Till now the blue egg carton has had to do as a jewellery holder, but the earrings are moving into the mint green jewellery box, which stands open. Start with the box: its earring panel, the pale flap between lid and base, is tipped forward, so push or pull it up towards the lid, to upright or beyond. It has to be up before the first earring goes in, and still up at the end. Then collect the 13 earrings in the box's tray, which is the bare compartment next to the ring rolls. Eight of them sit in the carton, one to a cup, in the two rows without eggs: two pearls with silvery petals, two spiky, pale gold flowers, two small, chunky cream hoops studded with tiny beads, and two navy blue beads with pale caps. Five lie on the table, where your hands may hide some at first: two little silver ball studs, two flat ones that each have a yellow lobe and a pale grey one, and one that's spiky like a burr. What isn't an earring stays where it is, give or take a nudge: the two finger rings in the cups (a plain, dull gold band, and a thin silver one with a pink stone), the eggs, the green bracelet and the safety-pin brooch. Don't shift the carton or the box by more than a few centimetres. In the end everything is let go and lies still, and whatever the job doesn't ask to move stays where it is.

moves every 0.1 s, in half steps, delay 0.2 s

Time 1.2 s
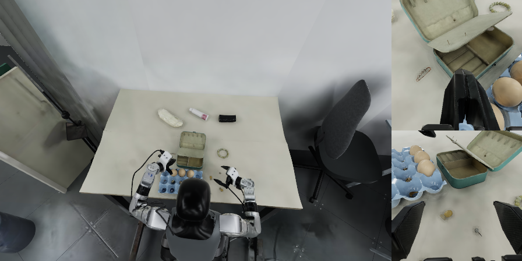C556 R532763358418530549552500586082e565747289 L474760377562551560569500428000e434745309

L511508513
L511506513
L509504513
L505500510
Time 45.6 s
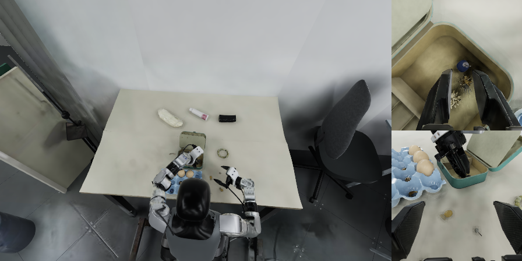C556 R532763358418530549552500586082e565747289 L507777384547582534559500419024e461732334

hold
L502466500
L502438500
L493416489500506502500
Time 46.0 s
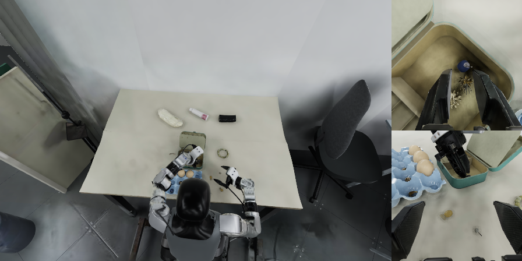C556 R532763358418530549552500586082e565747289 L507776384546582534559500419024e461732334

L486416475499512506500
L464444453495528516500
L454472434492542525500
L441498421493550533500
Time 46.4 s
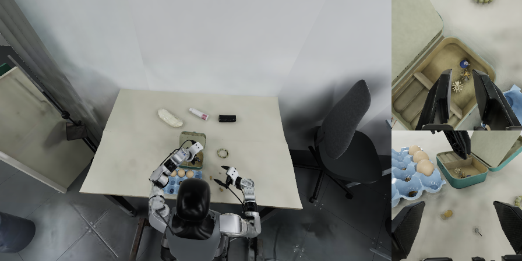C556 R532763358418530549552500586082e565747289 L505763383545583534556503417024e457726336

L442506413493554533500
L440506413493554533500
L440504415493556533500
L439506417493554535500
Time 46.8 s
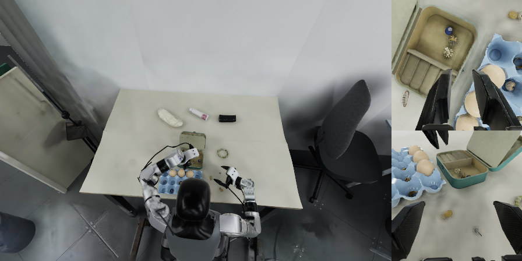C556 R532763358418530549552500586082e565747289 L494760370537591519530508405024e447718335

L435506417493554535500
L435506419493554533500
L433506420495552533500
L435510423495552533500
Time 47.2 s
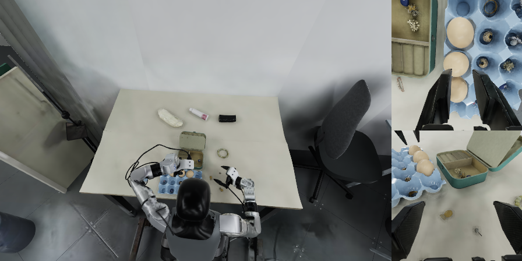C556 R532763358418530549552500586082e565747289 L483760356521597507496508400024e438710330

L437514427495554535500
L451530442494538525500
L460548453495522514500
L478538474497508506500
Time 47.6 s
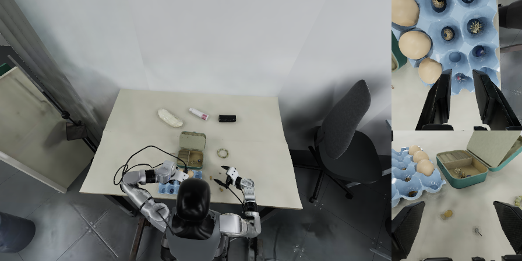C556 R532763358418530549552500586082e565747289 L471761343504600502465503406024e432705325

L489518491
L496506500
L496504502
L498504502
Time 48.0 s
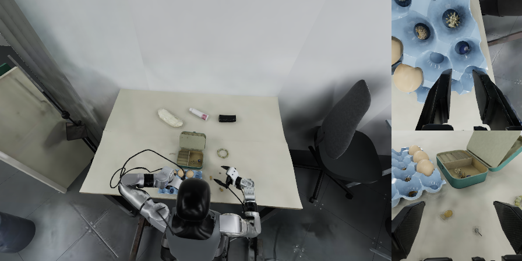C556 R532763358418530549552500586082e565747289 L468766339499600500458500409024e430706323

L496504502
L496504502
L496504502
L496504500
L496504500
L496504502
L496504500
L496504502
L496504502
L496504500
L496504500
L496504500
L496504500
L496504502
L496504502
L496504502
L496504500
L496504500
L496504500
L496504502
L500518498498496500494
L503532494498496500494
L503540490498496500495
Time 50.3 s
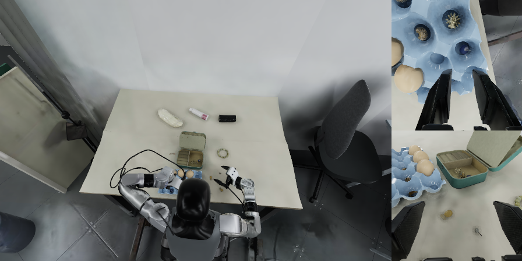C556 R532763358418530549552500586082e565747289 L468766339500600500457500410023e431707323

L501540492
L499536494
L498534498
L496528502
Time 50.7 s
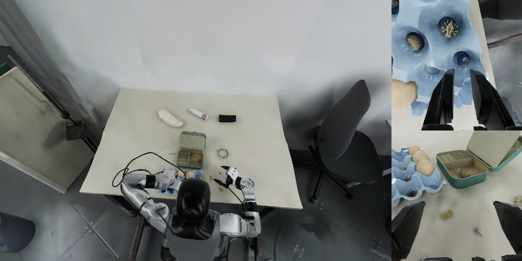C556 R532763358418530549552500586082e565747289 L469772337500600500458500409018e432710325

L494526503
L496522502
L496520500
L496514500
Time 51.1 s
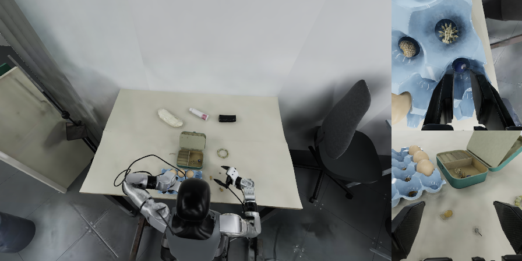C556 R532763358418530549552500586082e565747289 L469776337500600500458500409018e432712326

L496510500
L496508498
L496508498
L496508498
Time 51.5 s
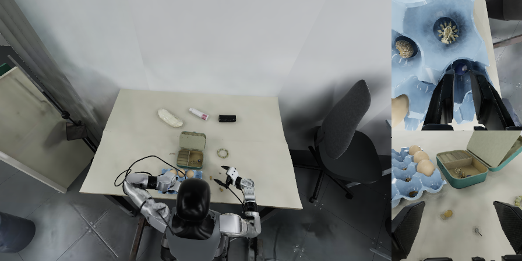C556 R532763358418530549552500586082e565747289 L469778337500600500459500409018e433713326

L496508498
L496508498
L496508498
L498506496
L498506496
L498506496498500502494
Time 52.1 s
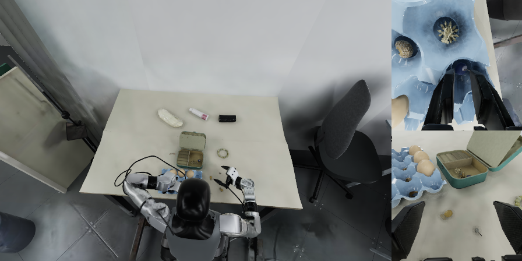C556 R532763358418530549552500586082e565747289 L469778337500600500458500409017e433713326

L496506496498500502494
L496506496498500502494
L496506498498498500504
L496506498
L496506496
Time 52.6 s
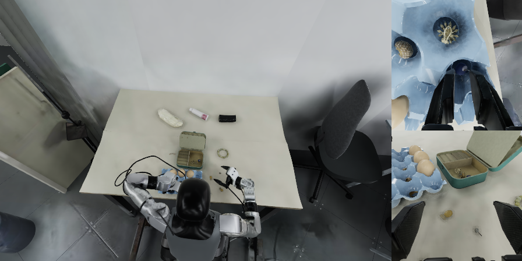C556 R532763358418530549552500586082e565747289 L469778337500600500458500409017e433713326

L498504496
L498506496
L496506496
L496506498
L496506496
L496506496
L498506496
L496476496
L496446496
L502416502
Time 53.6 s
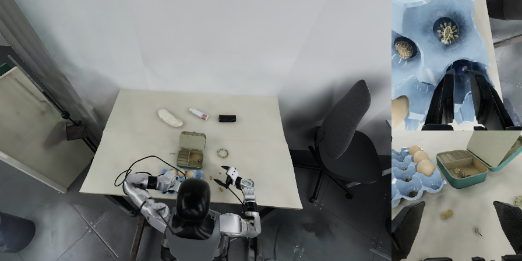C556 R532763358418530549552500586082e565747289 L469778337500600501458500409017e433712326

L509406507
L530432550511490491500
L552460586525480482500
L567486619534472477500
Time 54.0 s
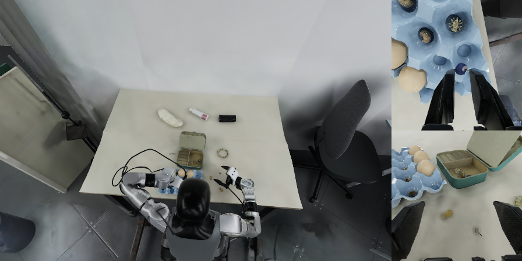C556 R532763358418530549552500586082e565747289 L470764340500600502458502409017e433707325

L570490634540468474500
L571494642540468474500
L567492647542468474500
L567492649542468474500
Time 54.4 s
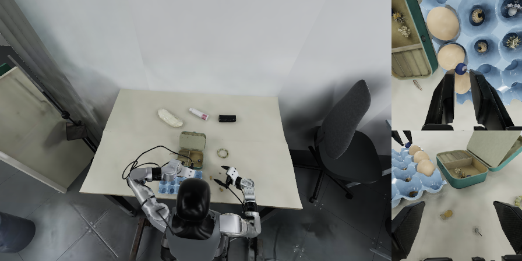C556 R532763358418530549552500586082e565747289 L483762358512597521471523407017e440709331

L567490649544470474500
L551512626536474479500
L535534599527480484500
L514554563515486491500
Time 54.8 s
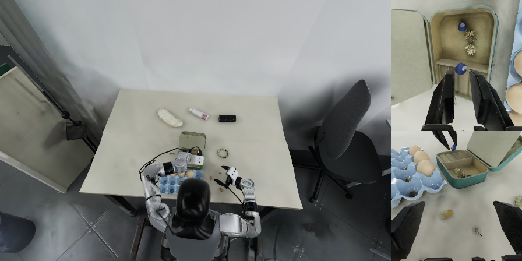C556 R532763358418530549552500586082e565747289 L497763381521587544490547412017e452717337

L505560540510492495500
L498546520506496497500
L499530512
L497510510
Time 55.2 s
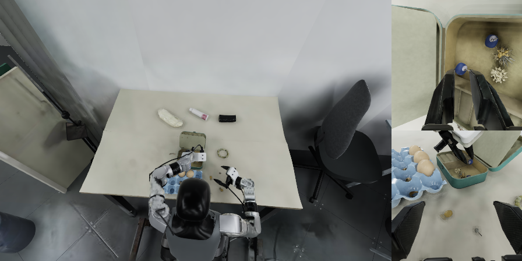C556 R532763358418530549552500586082e565747289 L500773390521582552499554416017e459725337

L501502506
L499496506
L500496504
L500496504
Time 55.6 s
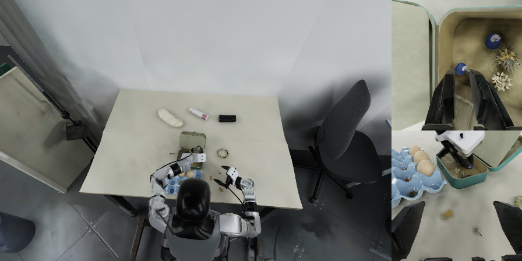C556 R532763358418530549552500586082e565747289 L500776391521582554500555416017e460727336

L500496504
L500496504
L500496504
L500496504
L500496504
L500496502
L500496502
L502496502
L500496502
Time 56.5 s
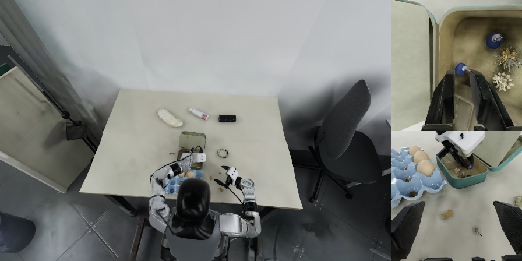C556 R532763358418530549552500586082e565747289 L500776391521582554500555417016e460727336

L500496502
L500496502
L500496502
L500496502
L500496502
L500496502
hold
hold
L498498502500500500514
L498498502500500500509
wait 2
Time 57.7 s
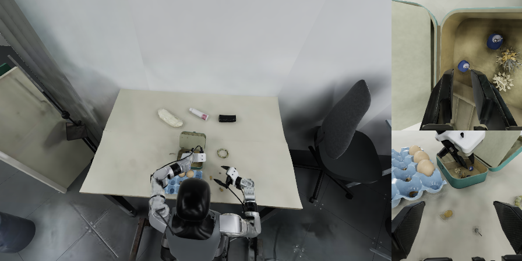C556 R532763358418530549552500586082e565747289 L500776391521581554500555417023e460727336

hold
hold
L500472500
L500444500
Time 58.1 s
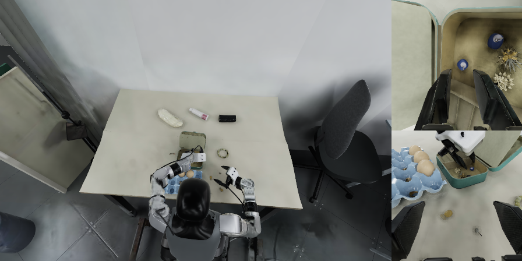C556 R532763358418530549552500586082e565747289 L500776391521581554500555417026e460726336

L497420488498502502500
L496416474494502503500
L479444440479512510500
L466474409464520519500
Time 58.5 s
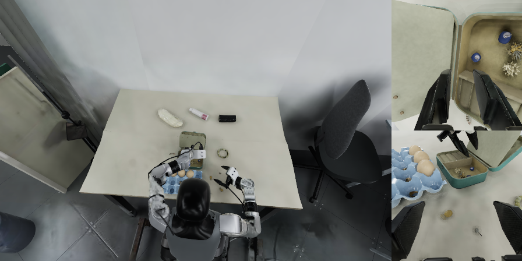C556 R532763358418530549552500586082e565747289 L499765392521581555499556417026e457721337

L452500386454526526500
L455508375450528528500
L451512372450528528500
L449512372450528528500
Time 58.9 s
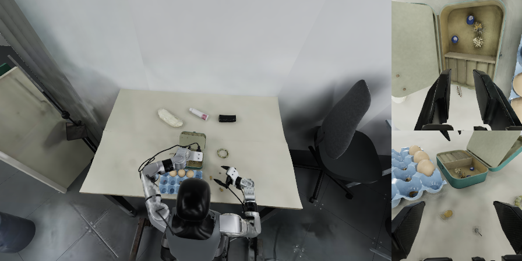C556 R532763358418530549552500586082e565747289 L492758378516591537485540410026e450711336

L449522380452526526500
L454530388454526524500
L467548419469516517500
L477560448485508507500
